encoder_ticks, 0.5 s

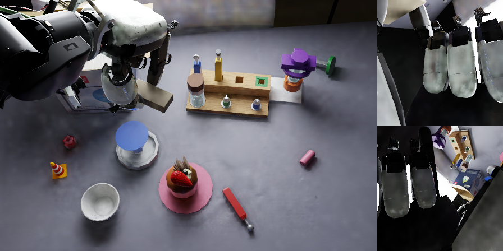R joints 24 -30 23 -43 -72 -54, 354 -277 245, 1 0 -100, -99 -15 -1, 93, tips 34 133 69, 38 10 77, 22 73 5, 37 71 -9, 48 71 -25. L joints -13 -60 58 16 44 44, 449 97 234, -35 -55 -76, 90 -43 -11, 26, tips 45 -96 69, 44 -44 73, 22 -72 11, 34 -72 -3, 47 -70 -18. Camera 136 -7 712, 47 7 -88, 1 -100 -8
2325,1707,2306,1560,1226,1438,93,34,133,69,38,10,77,22,73,5,37,71,-9,48,71,-25,1897,1369,2708,2231,2552,2550,26,45,-96,69,44,-44,73,22,-72,11,34,-72,-3,47,-70,-18

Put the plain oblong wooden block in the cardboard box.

2325,1707,2306,1560,1226,1438,93,34,133,69,38,10,77,22,73,5,37,71,-9,48,71,-25,1845,1354,2830,2202,2622,2630,13,45,-96,69,44,-44,73,22,-72,11,34,-72,-3,47,-70,-18
